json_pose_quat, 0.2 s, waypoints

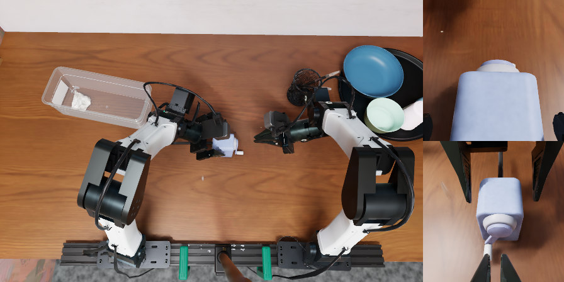R 313 -98 110, -3 87 -49, 100 0 -6, 6. L 319 11 70, -2 -76 -65, -100 2 2, 83. Camera 32 43 895, 33 0 -94, 1 -100 1
{"right": {"position": [0.313, -0.098, 0.110], "rotation": [0.374, -0.619, -0.602, -0.339], "gripper": 0.006}, "left": {"position": [0.319, 0.011, 0.070], "rotation": [0.303, 0.639, -0.645, 0.289], "gripper": 0.083}}

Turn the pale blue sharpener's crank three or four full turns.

{"right": {"position": [0.319, -0.097, 0.124], "rotation": [0.370, -0.610, -0.603, -0.356], "gripper": 0.005}, "left": {"position": [0.318, 0.011, 0.068], "rotation": [0.301, 0.641, -0.646, 0.286], "gripper": 0.084}}
